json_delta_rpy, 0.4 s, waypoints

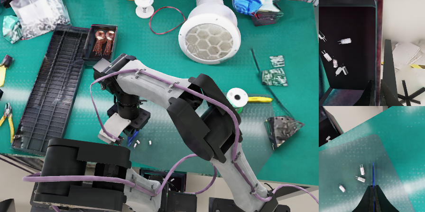R 189 105 51, -33 1 -94, 43 89 -14, 0. L 22 16 -51, 12 2 -99, -99 -1 -12, 4. Camera -69 -7 840, 41 4 -91, 10 -99 0

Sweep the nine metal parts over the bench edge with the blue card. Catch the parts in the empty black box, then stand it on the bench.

{"right": {"position": {"x": -2.5, "y": -11.4, "z": 0.4}, "rotation": {"roll": 7.9, "pitch": -5.5, "yaw": -0.4}, "grip": 0.00}, "left": {"position": {"x": 0.2, "y": -0.2, "z": 0.0}, "rotation": {"roll": -0.1, "pitch": 0.0, "yaw": -0.1}, "grip": 0.00}}
